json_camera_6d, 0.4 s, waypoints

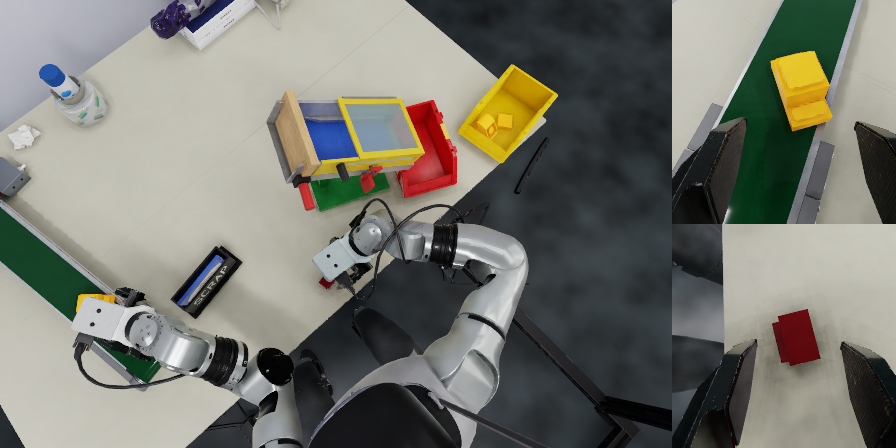R -8 96 787, -49 58 65, -61 -76 22, 49. L -382 148 698, -79 -10 60, 31 -92 25, 61. Camera 823, 0 -26 -96
{"right": {"position": [-0.008, 0.096, 0.787], "rotation": [-0.621, 0.285, -0.730, -0.610, -0.761, 0.222], "gripper": 0.049}, "left": {"position": [-0.382, 0.148, 0.698], "rotation": [-0.526, -0.387, -0.758, 0.311, -0.916, 0.252], "gripper": 0.061}}

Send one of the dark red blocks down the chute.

{"right": {"position": [-0.014, 0.108, 0.804], "rotation": [-0.625, 0.298, -0.721, -0.617, -0.755, 0.223], "gripper": 0.007}, "left": {"position": [-0.382, 0.148, 0.698], "rotation": [-0.524, -0.388, -0.758, 0.312, -0.916, 0.253], "gripper": 0.062}}
